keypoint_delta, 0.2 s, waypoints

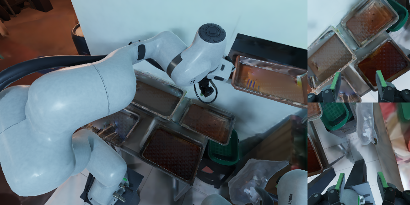R 497 681 100, 10 97 20, 73 7 -68, 63. L 201 540 493, 16 93 32, 41 23 -88, 67. Camera 1066, 0 80 60, 100 0 0

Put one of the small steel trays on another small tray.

R502502495495502501503501496 L543495494482501506505498498
